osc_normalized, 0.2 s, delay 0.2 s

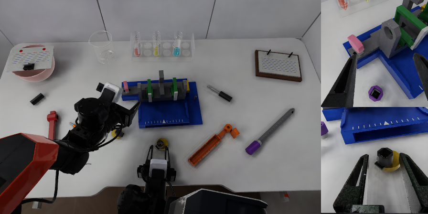R 262 19 35, 98 -9 -18, -10 -100 -2, 36. L 398 112 105, 82 -45 -36, -48 -88 0, 67. Camera 68 17 696, 46 -1 -89, -1 -100 0

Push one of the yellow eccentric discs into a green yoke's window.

[0.024, -0.004, -0.025, -0.010, 0.006, -0.006, 0.23, 0.000, 0.000, 0.000, 0.000, 0.000, 0.000, -0.41]
